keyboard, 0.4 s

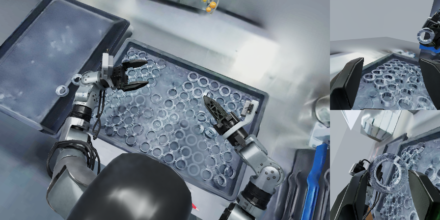R 115 513 205, -55 4 83, 38 90 20, 42. L -60 539 303, 97 -22 8, 6 -10 -99, 66. Camera 710, 0 94 33, 100 0 0

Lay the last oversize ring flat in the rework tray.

R> a12 r8 w16 q4 j4 x17 L> d49 r20 s13 i6 e5 l8
